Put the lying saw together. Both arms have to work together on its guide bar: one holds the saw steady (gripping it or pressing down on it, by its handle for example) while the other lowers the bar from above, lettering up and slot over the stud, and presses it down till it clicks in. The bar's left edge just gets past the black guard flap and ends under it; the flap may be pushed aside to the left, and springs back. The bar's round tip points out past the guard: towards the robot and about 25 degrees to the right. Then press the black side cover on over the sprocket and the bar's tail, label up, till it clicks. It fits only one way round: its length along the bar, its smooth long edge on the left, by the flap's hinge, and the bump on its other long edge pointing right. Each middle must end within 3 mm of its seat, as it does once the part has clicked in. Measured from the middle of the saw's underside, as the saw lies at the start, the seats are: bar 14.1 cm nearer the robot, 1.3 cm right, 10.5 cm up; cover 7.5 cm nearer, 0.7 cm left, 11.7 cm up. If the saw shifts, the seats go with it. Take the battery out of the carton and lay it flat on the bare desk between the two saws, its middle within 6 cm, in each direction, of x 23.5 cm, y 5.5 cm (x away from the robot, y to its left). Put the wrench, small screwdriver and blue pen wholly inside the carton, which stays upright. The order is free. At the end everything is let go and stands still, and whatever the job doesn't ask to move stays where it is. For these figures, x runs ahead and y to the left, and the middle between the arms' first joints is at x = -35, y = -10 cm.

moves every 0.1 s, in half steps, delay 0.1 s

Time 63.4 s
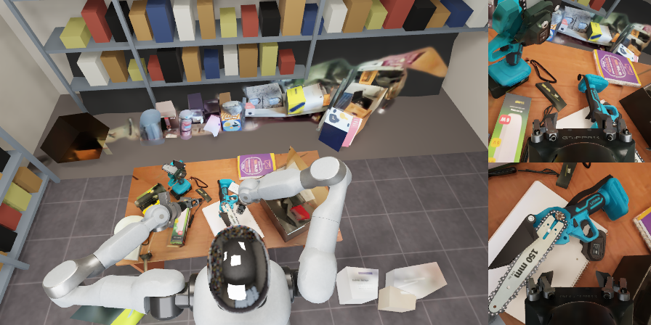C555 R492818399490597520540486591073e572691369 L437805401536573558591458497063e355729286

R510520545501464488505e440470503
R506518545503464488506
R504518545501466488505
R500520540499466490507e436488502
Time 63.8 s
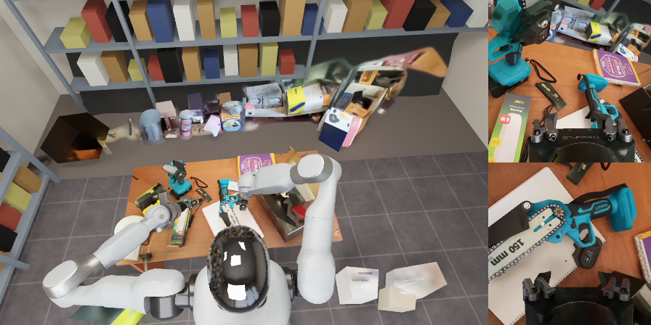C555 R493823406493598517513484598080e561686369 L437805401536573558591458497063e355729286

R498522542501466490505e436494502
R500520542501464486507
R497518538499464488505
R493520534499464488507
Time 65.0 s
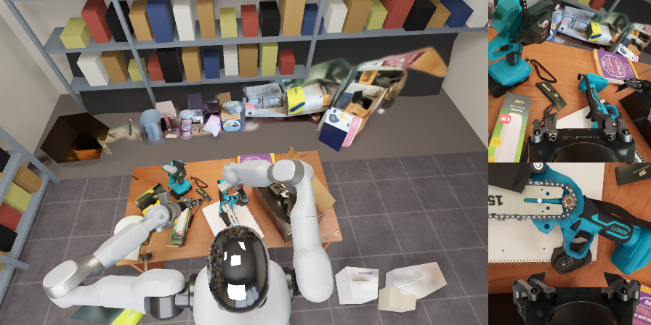C555 R490832417514598514447495585096e544704375 L437805401536573558591458497063e355729286

R487508493499494484500
R481510486497494486500
R483510486497496492500
R489506493
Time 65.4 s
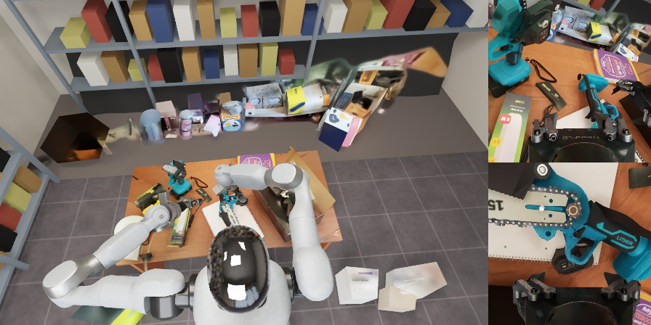C555 R488834416522597514444501583096e544713376 L437805401536573558591458497063e355729286

R494502497
hold
hold
hold
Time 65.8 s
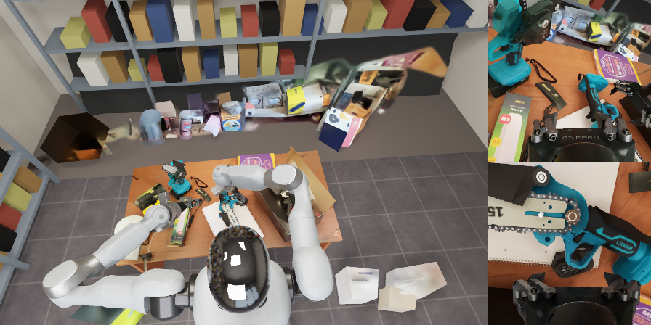C555 R488834416522597514444501583096e544716376 L437805401536573558591458497063e355729286

R506518501
R508536503
R512544503
R512542503
R508532505e512540499
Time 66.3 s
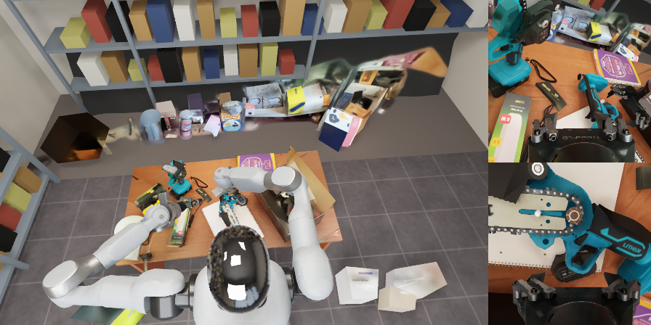C555 R490841417522597514444501583096e545721376 L437805401536573558591458497063e355729286

R506526503e514540499
R502522498
R504520500
R504512502500498500463
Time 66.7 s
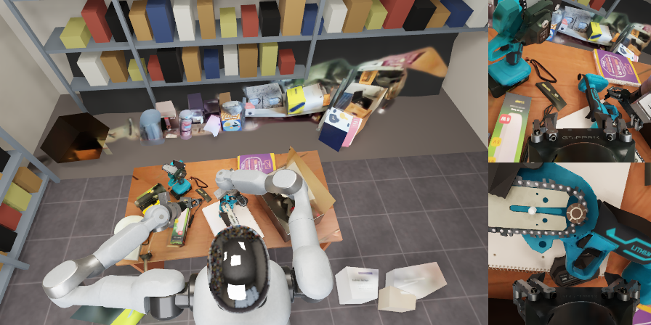C555 R490845417522597513444501583096e546726376 L437805401536573558591458497063e355729286

R502506502500498500463
R500502502500500500472e510520499
R500504502500500500476e512524497
R498506496498502502476
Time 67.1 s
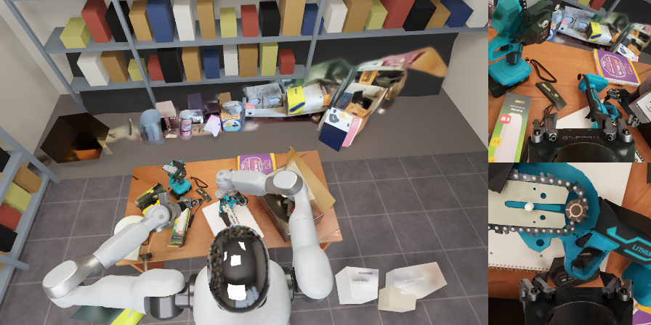C555 R490846417522596514444501583084e546728375 L437805401536573558591458497063e355729286

R500504496500500500476
R510492501
R521482508500498500490
R537480517500496500490e542496502
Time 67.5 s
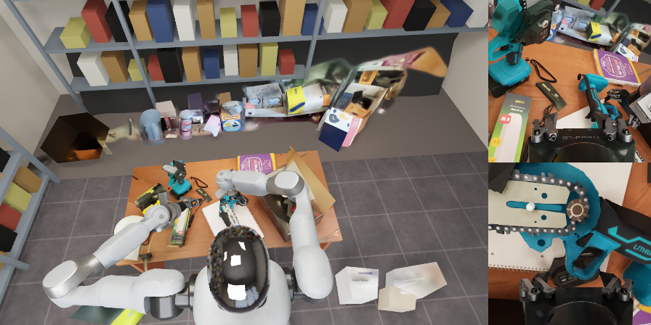C555 R492844418522597514443501582084e549729375 L437805401536573558591458497063e355729286

R546486522e546502500
R525486508498496502490
R506480501
R492456499500492502490
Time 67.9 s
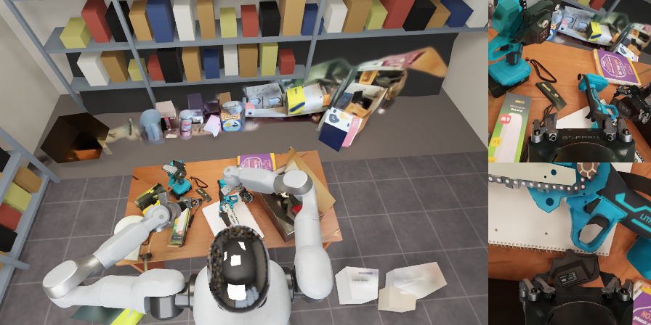C555 R498841421522597514441501581084e555726375 L437805401536573558591458497063e355729286

R494442501500490500490
R497428506500490500490
R498424504500490500490
R500450504
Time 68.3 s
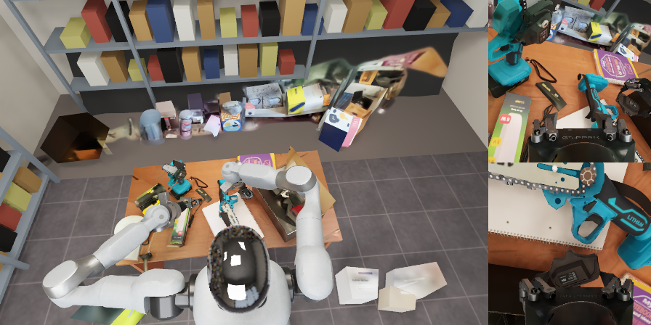C555 R498827421521597516436501577084e557720376 L437805401536573558591458497063e355729286

R498482502
R500500496
R500502496
R500502496
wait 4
